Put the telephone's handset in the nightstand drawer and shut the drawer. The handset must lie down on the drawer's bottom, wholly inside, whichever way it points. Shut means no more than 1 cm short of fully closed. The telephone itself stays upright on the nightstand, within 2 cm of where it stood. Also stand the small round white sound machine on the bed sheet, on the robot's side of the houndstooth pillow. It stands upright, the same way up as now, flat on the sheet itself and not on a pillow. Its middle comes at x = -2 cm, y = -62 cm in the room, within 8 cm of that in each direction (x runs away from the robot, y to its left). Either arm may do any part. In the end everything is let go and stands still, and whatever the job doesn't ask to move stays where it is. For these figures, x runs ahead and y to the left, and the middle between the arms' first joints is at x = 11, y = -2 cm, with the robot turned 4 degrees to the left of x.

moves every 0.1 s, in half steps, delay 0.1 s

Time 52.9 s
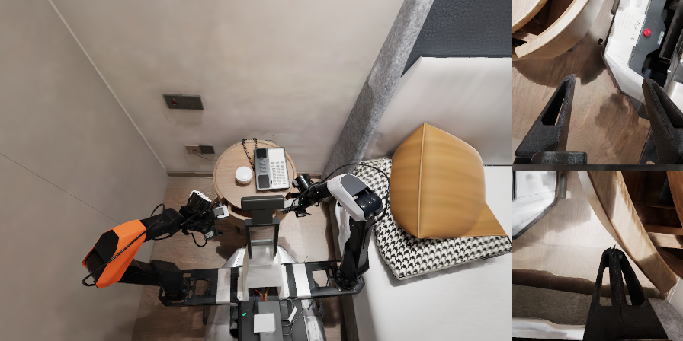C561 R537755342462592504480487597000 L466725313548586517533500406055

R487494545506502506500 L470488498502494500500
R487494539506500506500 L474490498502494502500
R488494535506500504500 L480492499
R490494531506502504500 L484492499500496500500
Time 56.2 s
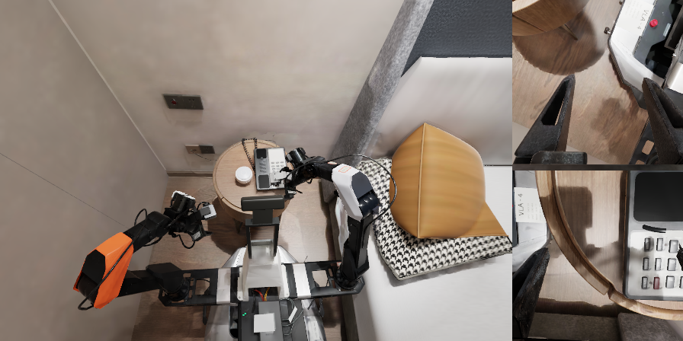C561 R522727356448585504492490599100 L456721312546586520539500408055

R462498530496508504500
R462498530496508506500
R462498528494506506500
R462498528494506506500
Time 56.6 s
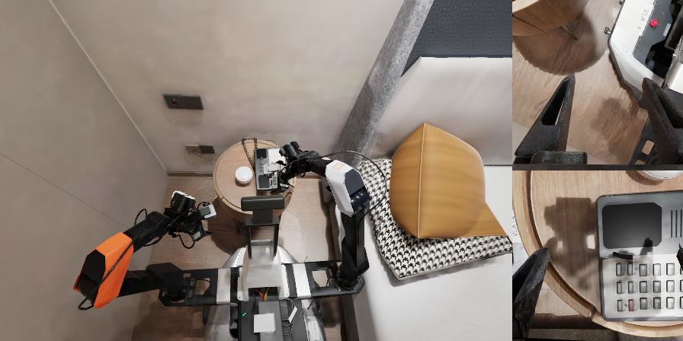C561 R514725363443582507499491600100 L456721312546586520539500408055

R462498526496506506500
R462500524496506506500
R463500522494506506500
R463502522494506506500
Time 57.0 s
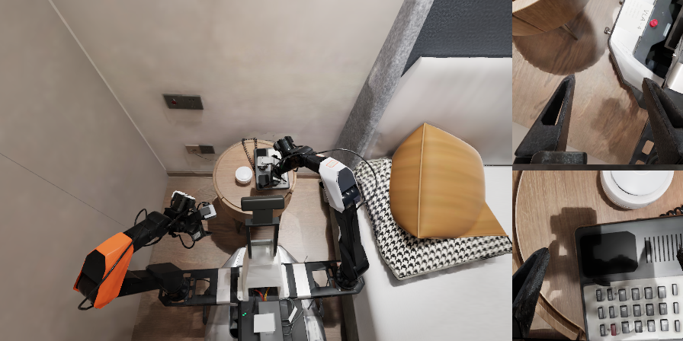C561 R507723369439579509504493600100 L456721312546586520539500408055

R465502520494506506500
R465504518494506506500
R477504509496504502500
R482506507496504502500
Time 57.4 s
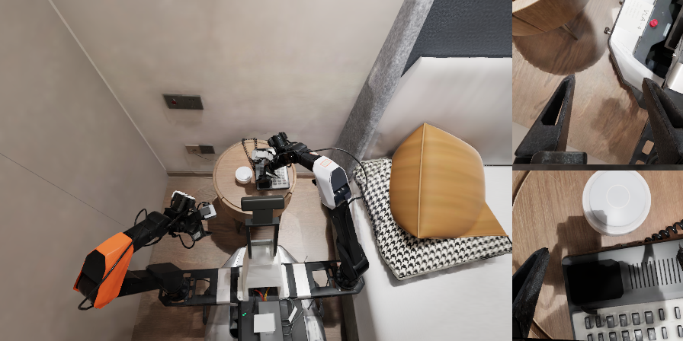C561 R500722374436576510509495599100 L456721312546586520539500408055

R482504507494504502500
R482506507496502504500
R488508501
R490508499496502500500
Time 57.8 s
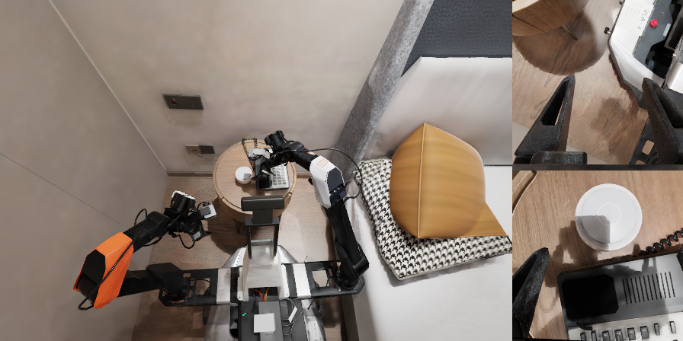C561 R496721376434574511512496599100 L456721312546586520539500408055

R488506501494502500500
R488506501494502502500
R488508501
R488508501496502500500
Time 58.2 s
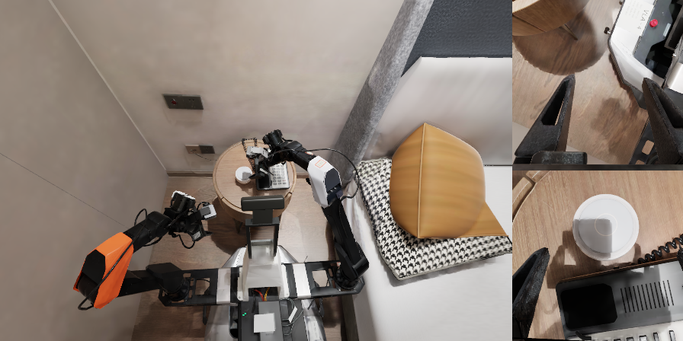C561 R494721378432573511514498599100 L456721312546586520539500408055

R492508499
R498510496
R502510494
R502508494
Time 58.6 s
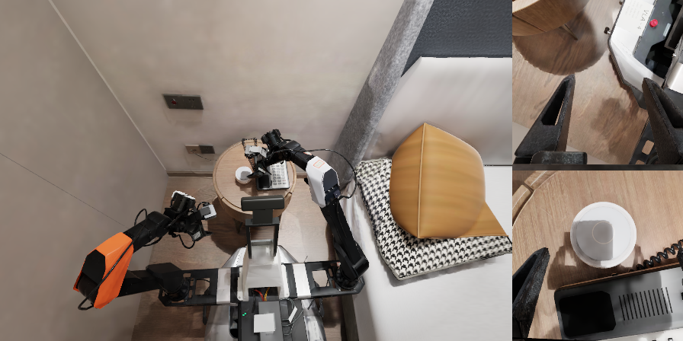C561 R492721378432572511514498599100 L456721312546586520539500408055

R502508494
R502508494
R500508496
R500506496
hold
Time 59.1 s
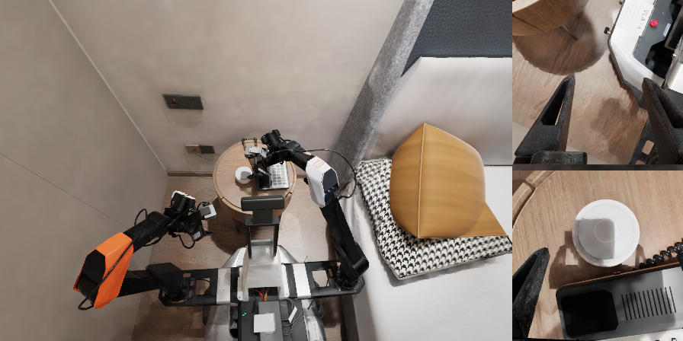C561 R492722378432573510514499599100 L456721312546586520539500408055

hold
hold
hold
R492510501
R484524501
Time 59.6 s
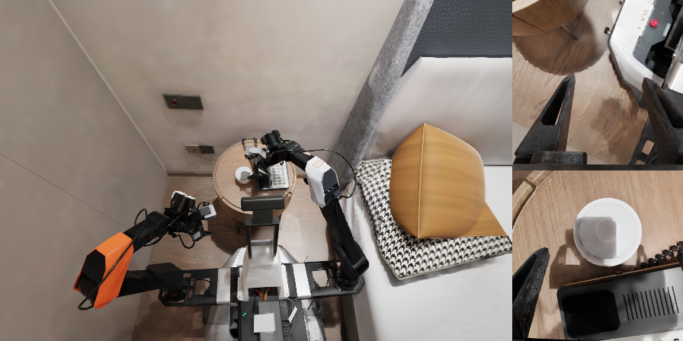C561 R492722378432573510514500599100 L456721312546586520539500408055

R474542502
R470556500
R476546498
R484538499
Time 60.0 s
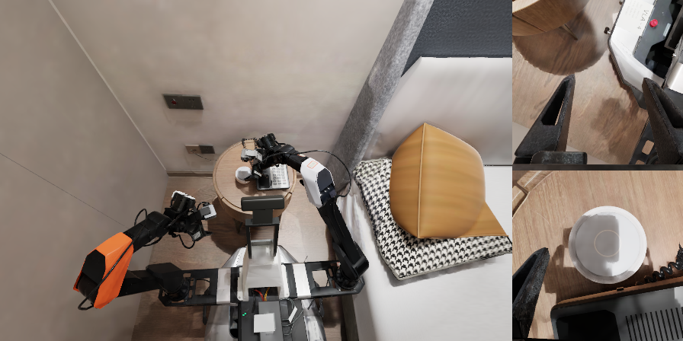C561 R488729378432573510514500599100 L456721312546586520539500408055

R488532501
R490530501
R494530500
R496526500
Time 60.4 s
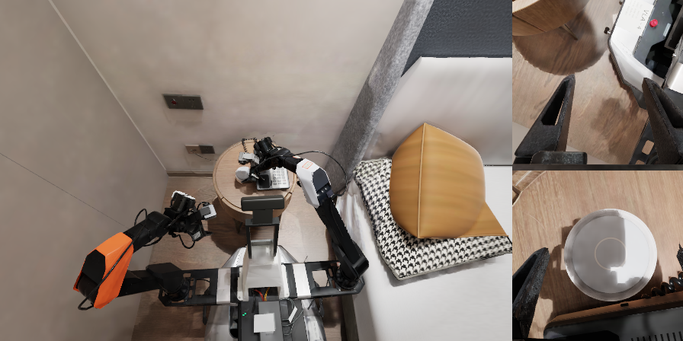C561 R485734378432573510514500599100 L456721312546586520539500408055

R496522500
R496520500
R496520500
R496520500
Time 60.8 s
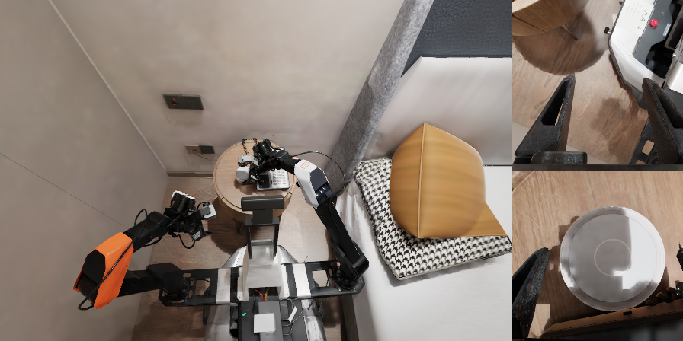C561 R485738378432573510514500599100 L456721312546586520539500408055

R496514500
R498510500
R498504500
hold
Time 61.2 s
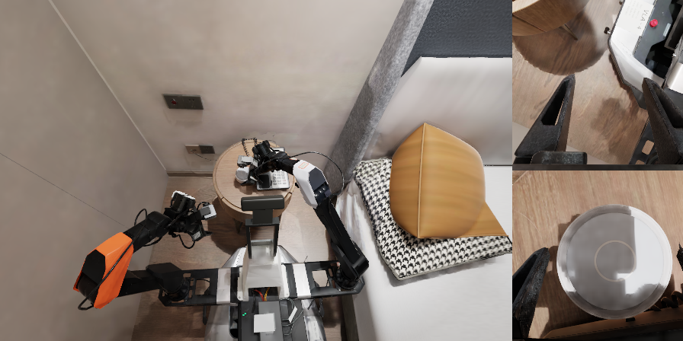C561 R484740378433573510514500599100 L456721312546586520539500408055

hold
R500502502500500500467
R500502502500500500467
R500502500500500500479
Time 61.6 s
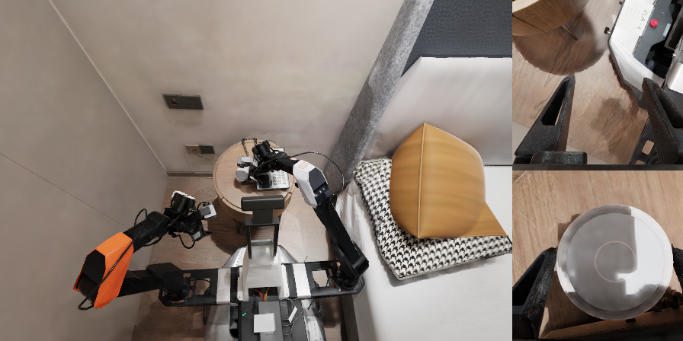C561 R484740378433573510514500599084 L456721312546586520539500408055

R502500500500500500489
R500500502500500502489
R502500502500500500489
hold
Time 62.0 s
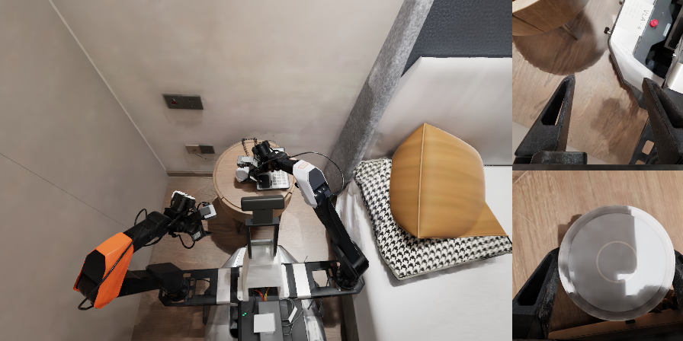C561 R484740378432573510514500599079 L456721312546586520539500408055

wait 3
R500492500
R500484500
R498466502
R498452504
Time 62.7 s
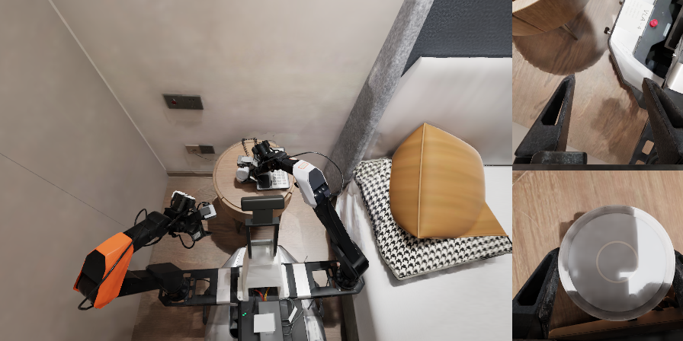C561 R484740378434574508514501599079 L456721312546586520539500408055

R498438504
R500432500504504504490
R502446494504508504490
R506456492504508504490
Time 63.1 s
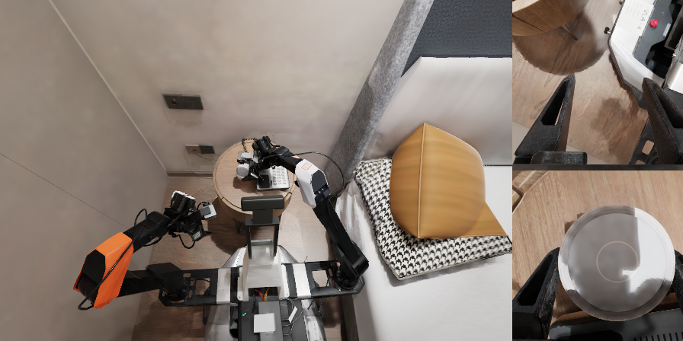C561 R485732378434575509516502599079 L456721312546586520539500408055

R509464489504508504490
R511470487502510502490
R513468485502510502490
R513466485504512502490
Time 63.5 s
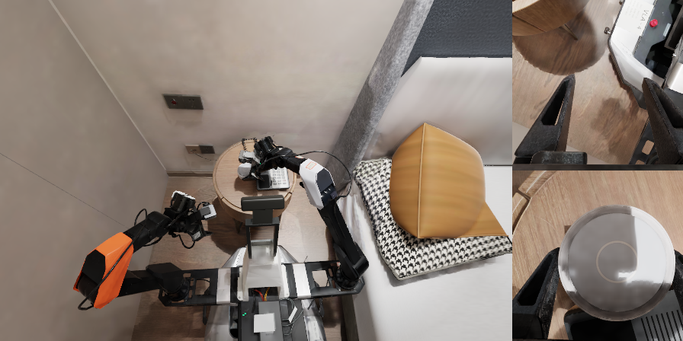C561 R487728376435574514523502597079 L456721312546586520539500408055

R517462487504514502490
R521460485504514502490
R533458492504520502490
R542456497504524502490
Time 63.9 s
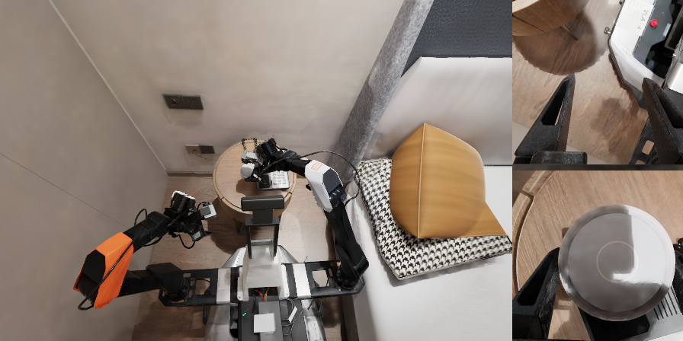C561 R492724373437575521533501594079 L456721312546586520539500408055

R556456504504526502490
R567456512502530502490
R555464512502524502490
R557466514504524502490
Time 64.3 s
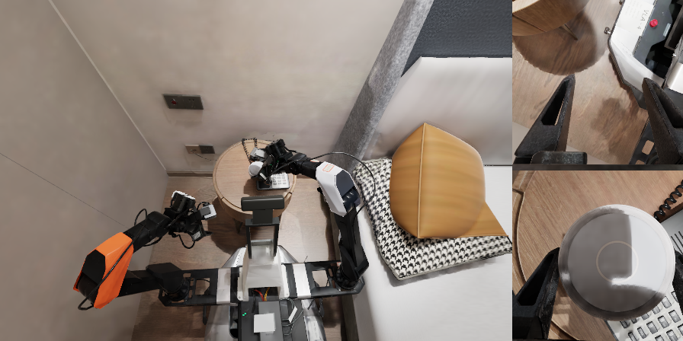C561 R501719373442575531549501587079 L456721312546586520539500408055

R565468510504528502490
R556470508504522500490
R558468506504522502490
R566470504504528502490
